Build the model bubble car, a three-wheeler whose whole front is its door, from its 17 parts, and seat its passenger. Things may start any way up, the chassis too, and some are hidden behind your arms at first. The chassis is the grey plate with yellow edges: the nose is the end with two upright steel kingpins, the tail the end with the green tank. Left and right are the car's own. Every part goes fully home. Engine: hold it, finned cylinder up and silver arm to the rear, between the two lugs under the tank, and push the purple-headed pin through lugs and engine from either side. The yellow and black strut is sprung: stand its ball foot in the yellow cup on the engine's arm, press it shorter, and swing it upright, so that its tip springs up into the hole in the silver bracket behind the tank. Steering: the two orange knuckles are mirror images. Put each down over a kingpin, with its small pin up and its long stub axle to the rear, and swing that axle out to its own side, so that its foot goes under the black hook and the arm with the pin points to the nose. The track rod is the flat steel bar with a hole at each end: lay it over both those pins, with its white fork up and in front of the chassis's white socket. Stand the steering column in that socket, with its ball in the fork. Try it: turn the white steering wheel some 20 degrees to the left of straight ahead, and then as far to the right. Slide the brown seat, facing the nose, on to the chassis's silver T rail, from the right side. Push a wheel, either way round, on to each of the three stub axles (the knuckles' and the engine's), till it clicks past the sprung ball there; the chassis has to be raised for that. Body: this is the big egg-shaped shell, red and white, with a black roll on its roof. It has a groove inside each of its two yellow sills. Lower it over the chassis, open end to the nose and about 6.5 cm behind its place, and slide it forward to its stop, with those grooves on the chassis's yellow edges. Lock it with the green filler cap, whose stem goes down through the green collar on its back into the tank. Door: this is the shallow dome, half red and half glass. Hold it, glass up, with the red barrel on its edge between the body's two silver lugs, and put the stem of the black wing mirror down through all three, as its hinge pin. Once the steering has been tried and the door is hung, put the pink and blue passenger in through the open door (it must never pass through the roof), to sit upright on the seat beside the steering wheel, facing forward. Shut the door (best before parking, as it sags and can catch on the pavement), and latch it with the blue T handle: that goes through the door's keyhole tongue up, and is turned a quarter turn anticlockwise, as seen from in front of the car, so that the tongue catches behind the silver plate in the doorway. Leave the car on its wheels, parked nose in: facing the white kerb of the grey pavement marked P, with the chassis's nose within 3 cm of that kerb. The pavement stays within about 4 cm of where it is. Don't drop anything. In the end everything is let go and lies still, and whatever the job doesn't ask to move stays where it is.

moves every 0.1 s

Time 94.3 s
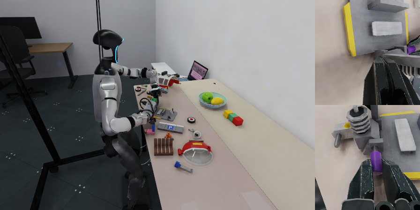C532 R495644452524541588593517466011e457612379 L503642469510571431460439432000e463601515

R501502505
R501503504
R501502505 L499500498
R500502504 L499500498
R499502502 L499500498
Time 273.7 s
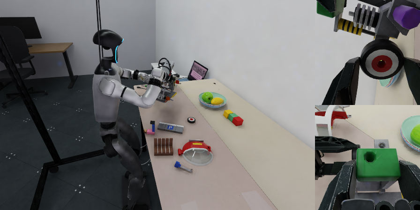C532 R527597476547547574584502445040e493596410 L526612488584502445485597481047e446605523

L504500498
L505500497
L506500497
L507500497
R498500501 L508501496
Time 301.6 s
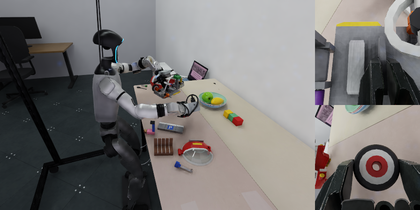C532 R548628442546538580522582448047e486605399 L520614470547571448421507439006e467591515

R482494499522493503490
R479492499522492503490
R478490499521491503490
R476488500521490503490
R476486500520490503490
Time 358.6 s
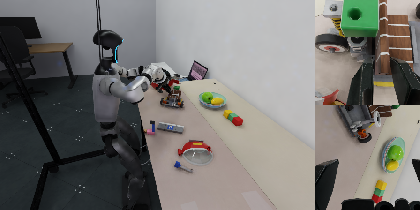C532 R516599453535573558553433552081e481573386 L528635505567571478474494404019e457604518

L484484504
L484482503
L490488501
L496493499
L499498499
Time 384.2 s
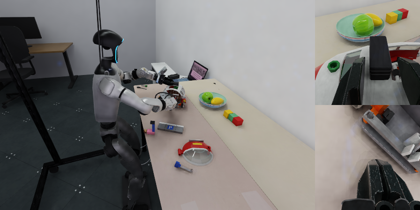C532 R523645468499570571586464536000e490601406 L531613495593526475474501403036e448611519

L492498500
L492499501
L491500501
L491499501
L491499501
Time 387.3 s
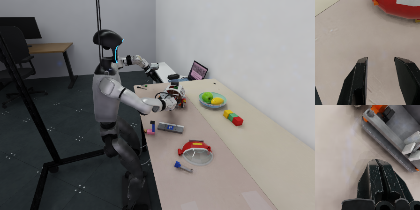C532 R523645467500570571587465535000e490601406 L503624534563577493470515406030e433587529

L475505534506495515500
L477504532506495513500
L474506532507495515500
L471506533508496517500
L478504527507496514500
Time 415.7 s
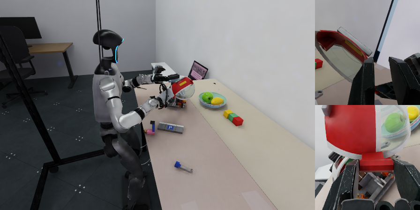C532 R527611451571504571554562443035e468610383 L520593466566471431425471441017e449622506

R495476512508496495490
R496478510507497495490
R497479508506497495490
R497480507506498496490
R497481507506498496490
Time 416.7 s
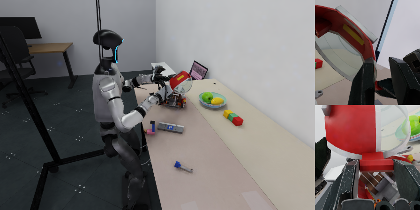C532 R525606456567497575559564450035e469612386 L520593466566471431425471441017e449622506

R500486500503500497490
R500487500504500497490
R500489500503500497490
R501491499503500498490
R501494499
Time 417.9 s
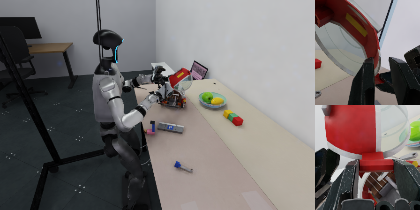C532 R525603456566493575561564452035e470611386 L520592464566470431425470442017e450622505

L510498491499498498500
L509499493
L508499494
L506499496
L505498496
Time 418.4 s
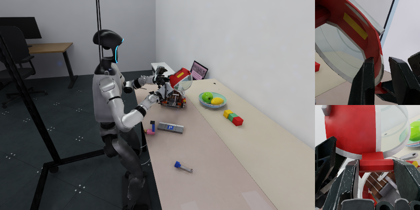C532 R525602456566493575561564452035e470611386 L523592461566469432425470441017e453623502

L505498496
L505497495
L506497495
L504498497500499499482
L503499499500499499482
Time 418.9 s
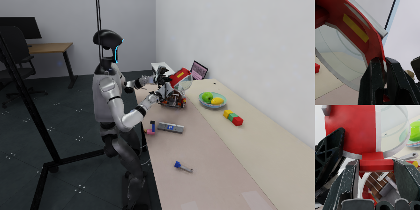C532 R525602456566493575561564453035e470611386 L525591460567469433426470440005e455622501

L501499499501500499494
hold
hold
hold
hold
hold
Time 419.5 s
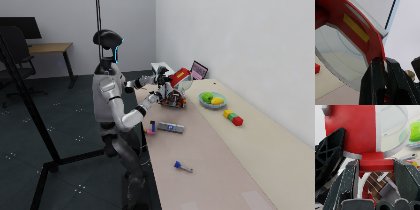C532 R525602456566493575561564452035e470611386 L525591460567469432426470440004e455622501

hold
hold
R499501501500500500514
R499501501500500500511
R499501500500500500509
L500498502
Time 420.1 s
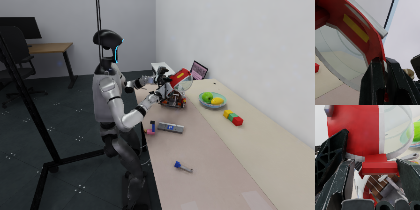C532 R524602456566492575561564453045e470611386 L525592459566470431425471441004e455622501

L500498502
L500498502
R496502495 L500498502
R493502492 L500498501
R492501491
R495497494
R496497495
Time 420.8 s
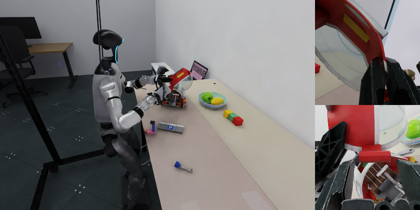C532 R522603454566493575560564452045e467610383 L525591460567470432425471440004e455622501

R496498494
R495499493
R495499493
R495499494
R497499496
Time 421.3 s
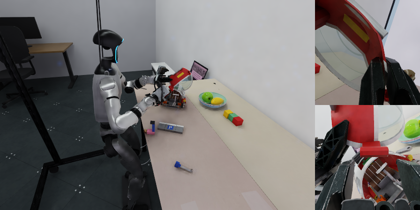C532 R520603451566493575561564452045e465609381 L525591460567470432425471440004e455622501

R499498498
hold
hold
hold
hold
R498498500498498498471 L498500502503501498496
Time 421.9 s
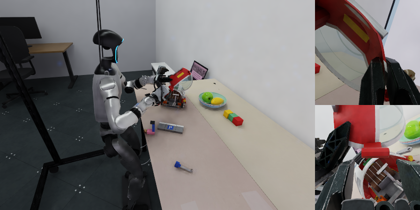C532 R520603451566492575561563452040e464609380 L525591460567470432425471440004e455622502

R496496502496496495471 L497500503507501496496
R494493504492492491483 L494502504514503493496
R493492506489489488500 L492504504518503491496
R494491506487488486500 L490506505520503491496
R496493504486490486500 L490506504520503491496
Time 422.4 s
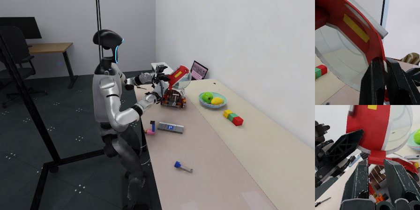C532 R517598453554493584576547455017e466603378 L522592462561479423421493439004e454618508

R500494501485491487500 L491504506520503490496
R504495498484492487500 L492504507520502489496
R510493494484494487500 L494504508520501489496
R514492490483496487500 L495503509520500489496
R520488484482498488500 L496502511520500489496
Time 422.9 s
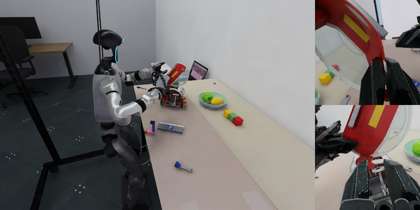C532 R519594451543503590588519457017e469593377 L518593466555493417420524445004e453613514

R524485480482500488500 L496501512520499489496
R528482475483502490500 L497500511518499489496
R529482472484504492500 L498500511516499490496
R527484473487505495500 L499500510513499491496
R529490470488508500500 L500499511512498491496
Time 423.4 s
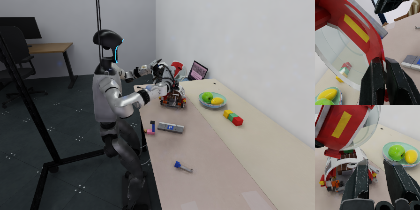C532 R528585443545517588589496455017e471584377 L516593469554505416425549455004e452609518

R531493467489510503500 L501499512513497491496
R530499466489511506500 L501498511512497491496
R529509468492512511500 L500497512514497490496
R529518468493513516500 L500496513516497488496
R521515478496510512500 L500495515517497486496
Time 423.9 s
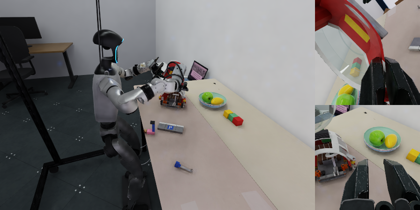C532 R539586432553532579583499445017e475581379 L515593473556515419434568467004e450605521

R512510486498506507500 L500494516517497485496
R505505492499503503500 L500494516518497485496
R503501495 L501494516518497485496
R503500496 L501494515518497485496
R502499497 L501495516517497486496
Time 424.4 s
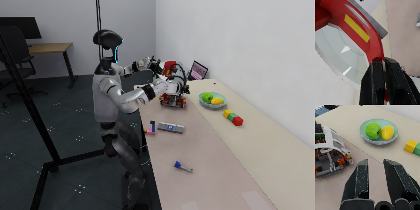C532 R541588430553536577582502442017e476581380 L514591477560524424452587489004e449601524

R502499497 L502496517517497486496
R501499498 L502496516517497486496
L502497517518497486496
L503498518518496487496
L504500518518497487496
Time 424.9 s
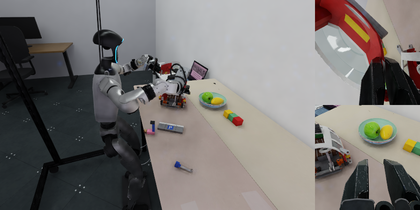C532 R541588429554536576581502442017e476581380 L513591482565532431470594515004e447598525

L506501519518496487496
L507503519518496488496
L509504520519496488496e500499500
L512507520519496489496e503501499
L514508521519496489496
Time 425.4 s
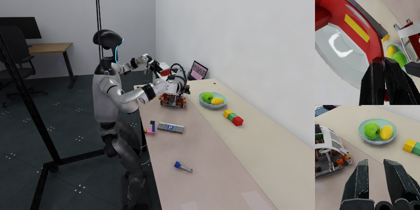C532 R541588429554536576581502442017e476581380 L515594487571539441487589543004e447597525

L519511519519496489496
L522513515519497490496
L529515505519499490496
L533516498518501490496
L533514487516503491496
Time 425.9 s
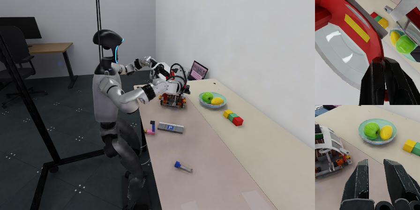C532 R541588429554536576581502442017e476581380 L525599486576542450504574567004e454598522

L530512482514503492496
L525508482511503494496
L521505478510504494496
L519503475509504494496
L517501474508505494496
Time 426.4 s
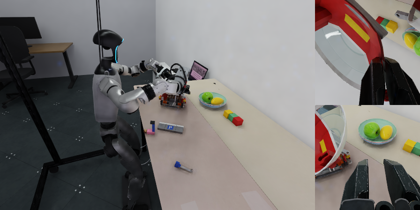C532 R541588429554536576581502442017e476581380 L533602472574543448519560578004e465597515

L513500486505502496496
L511499490504501497496
L509498489503501497496
L509496487503502496496
L508497490502501497496
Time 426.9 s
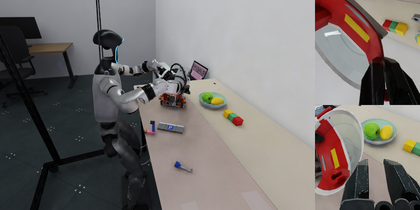C532 R541588429554536576581502442017e476581380 L536602464572544447527552581004e469596510

L508497493502500497496
L507496495
L507495496500500498496
L507495496500500498496
L507495496500500497496
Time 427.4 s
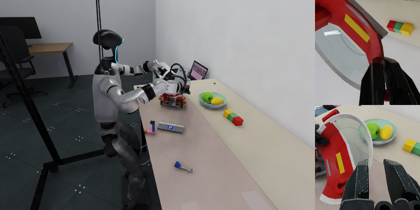C532 R541588429554536576581502442017e476581380 L537602460571545446531549582004e471595508

L506496496
L506495499
L506494502499498498496
L506494504499497498496
L505494504498498499496
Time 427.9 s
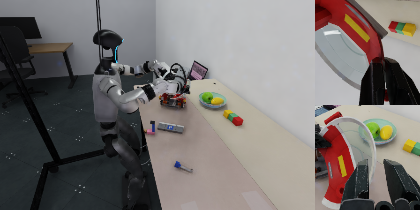C532 R541588429554536576581502442017e476581380 L537603459571545446533547582004e472595507

L505494504498497499496
L505494503498497499496
L504495502498498499496
L503496502
L501497501
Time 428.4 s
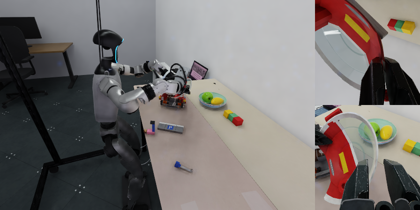C532 R541588429554536576581502442017e476581380 L538602460572544446532548582004e472594507

hold
hold
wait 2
R505503506501499501500
R510506511501498501500
R509507509
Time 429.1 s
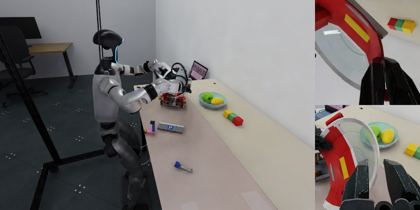C532 R543588432553534578582503443017e478582382 L538601460572544446532548582004e472594507

R508510505500499502500
R507509506500498502500
R508508508501497501500
R507506506
R505504504
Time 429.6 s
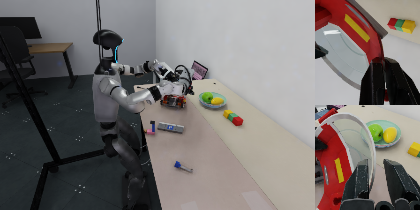C532 R547591434551535579583505445017e482584385 L538601460572544446532548582004e472594507

R503502505
R503502507
R503503508
R503503508
R502502505500499500482
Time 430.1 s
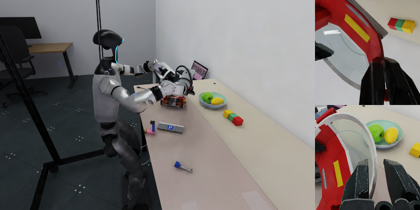C532 R547592436549535580584506446012e483585386 L538601460572544447531548582004e472594507

R501500504500499500482
R502500501500501500494
R501501500499500500495
R501501500499500500495
hold
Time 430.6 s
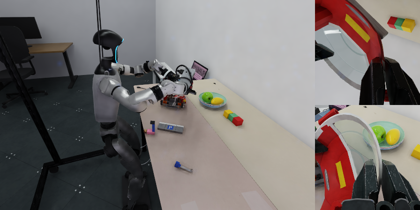C532 R548591437549535580584506446006e484584387 L539601460573543447531548582004e472594507

hold
hold
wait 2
L500501499500501500514
L500500499500500500511
L503499502500498499507
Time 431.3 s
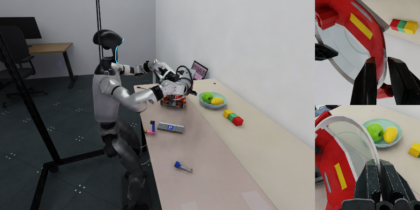C532 R548593436550536579583504445003e484584387 L538601459571544445533548581014e472594507

R498498502 L503500503
R498498502
R498498502
R499498502 L496499504
R499498501 L492497506
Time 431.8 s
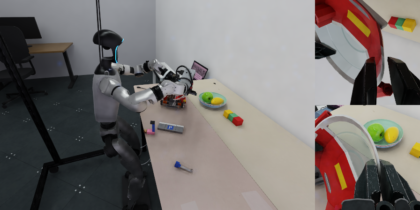C532 R548592436550536579584505445003e484585387 L538601461573543447532547582014e472594508

L490496506
L492497502
L493498502
L494498503
L493497505
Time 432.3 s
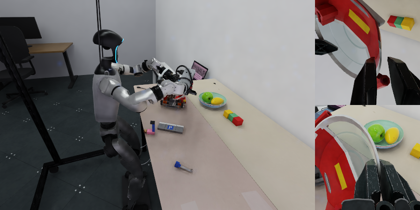C532 R548592437549535579584505446003e484585387 L535599462573543447532547582014e470594510

L493497505
L492498504
L494499502
L497500501
hold
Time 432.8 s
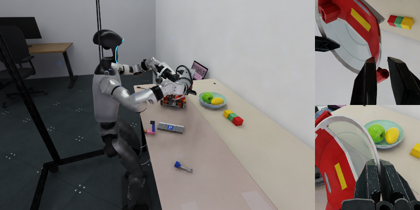C532 R548592437549536579584505446003e484585387 L533598464573543446532547582014e469594511

hold
hold
hold
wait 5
L494497504
L488493508
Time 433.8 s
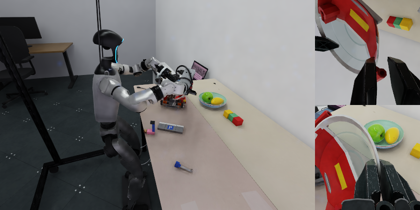C532 R548592437549536579584505446003e484585387 L532598465573543447531548582014e468594513

L487495521503501497508
L490498530506502494508
L494501537509502492500
L497500525507502494500
L494503524506503497500
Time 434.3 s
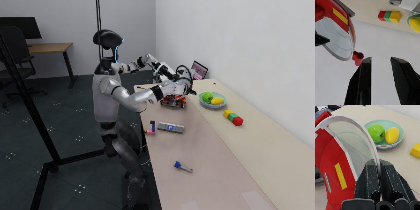C532 R548592437549536579584505446003e484585387 L528597477574542448537540584021e460593520

L491507529505503498500
L489511539506502498500
L492507525504502498500
L490507522503502500500
L486510524502503502500
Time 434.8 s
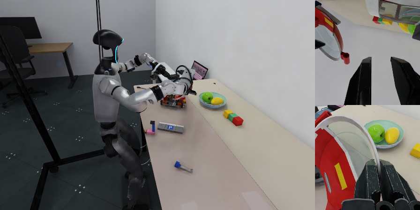C532 R548592437549535579584505446003e484585387 L524601490573544447540535585021e453591524

L482515533502503503500
L488510522
L487510522500502501500
L484511524498502502500
L479515532498501503500
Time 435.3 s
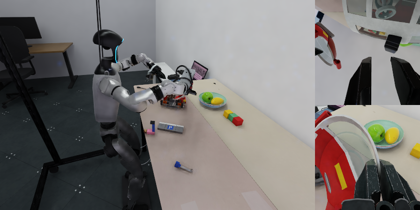C532 R548592437549535579584505446003e484585387 L516607502568548444541539583021e444590528

L487508522
L486507522498501500500
L482509524497502500500
L476514531498501501500
L485508521
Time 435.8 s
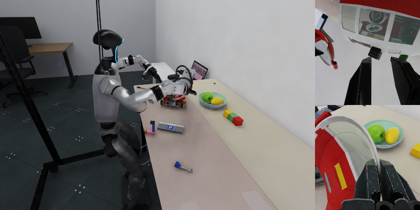C532 R548592437549535579584505446003e484585387 L507613512565547440541544580021e436587529

L485507521
L481509525501501499500e488487500
L475513532e487485499
L483509522
L481512521502500500500
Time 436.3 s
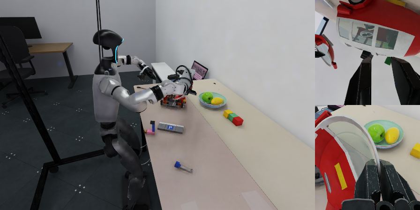C532 R548592437549535579584505446003e484585387 L499617521564546439543544579021e431584529

L478513524505500500500
L472516530507500500500
L481510521506500499500
L480511521508500500500
L477513524509500501500
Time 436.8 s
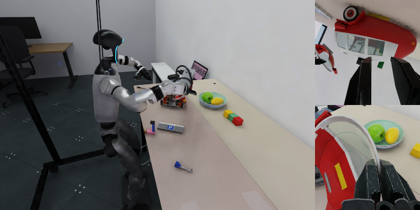C532 R548592437549535579584505446003e484585387 L489622530564550442544538581021e428582529

L471517530511500502500
L480511522508500501500
L477513522510499503500
L473516524511499504500
L468520528513498505500
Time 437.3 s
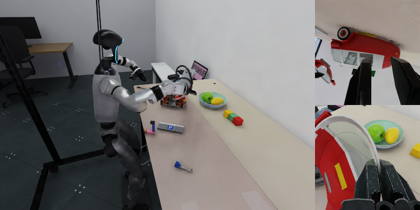C532 R548592437549535579584505446003e484585387 L479628539563559449543528586021e426582528

L478512521510499502500
L475514521510498504500
L472515524512498504500
L467519526513497506500
L475514521510498504500
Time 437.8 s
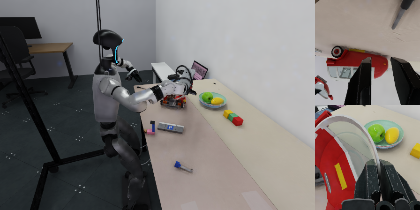C532 R548592437549535579584505446003e484585387 L470633547562567459541517590021e424583528

L478511518509498504500
L477511516509498505500e500499500
L476511515509498506500
L480509515508497505500
L481508513507497505500
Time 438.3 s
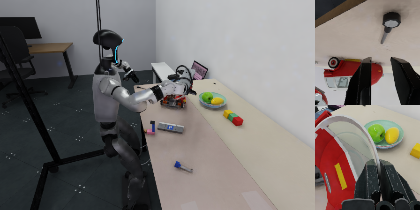C532 R548592437549535579584505446003e484585387 L464636552561572467539509592021e423583528

L483507511506498505500
L484506510505498505500
L485505511505498504500
L484507510504498505500
L484507509504498504500
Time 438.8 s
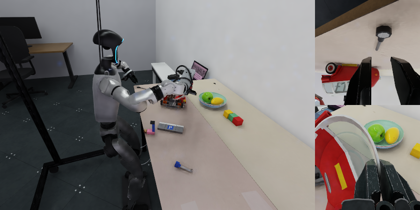C532 R548592437549535579584505446003e484585387 L461638554561574471537506593021e422584528

L486505507504499505500
L488504506503500505500
L490503505503499504500
L490503505503499504500
L490503504502499504500
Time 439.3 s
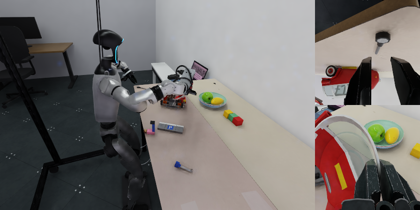C532 R548592437549535579584505446003e484585387 L459639555560575472537505593021e422584528

L493501505502499503500
L493501504502499503500
L495502501
L498501501
hold
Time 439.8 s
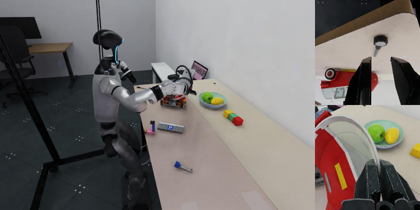C532 R548592437549535579584505446003e484585387 L458639556559577474536504593021e422584528

hold
L498501499
L498501499
hold
hold
